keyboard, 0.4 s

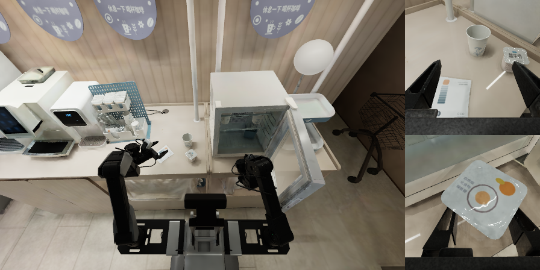R 289 934 537, 40 45 80, 90 0 -44, 56. L -260 798 570, 64 26 72, 75 0 -66, 90. Camera 965, -1 77 64, 100 2 0

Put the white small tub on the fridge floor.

R> a2 r33 x22
